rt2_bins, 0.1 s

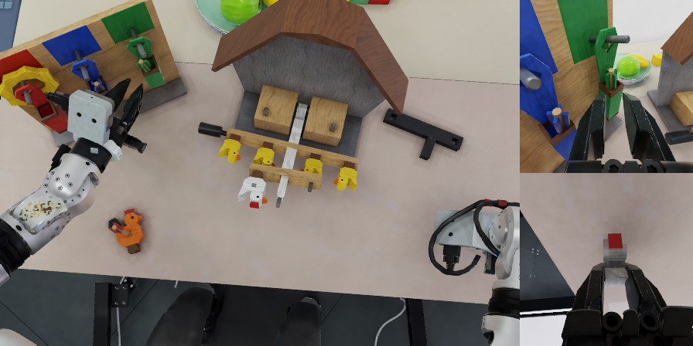R 241 -398 56, -1 -23 -97, 99 -11 1, 18. L 409 151 172, 93 -30 -19, -31 -95 -4, 16. Camera 141 -49 820, 24 2 -97, 7 -100 0

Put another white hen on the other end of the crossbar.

0 128 128 128 128 128 128 255 128 128 128 128 128 128 203
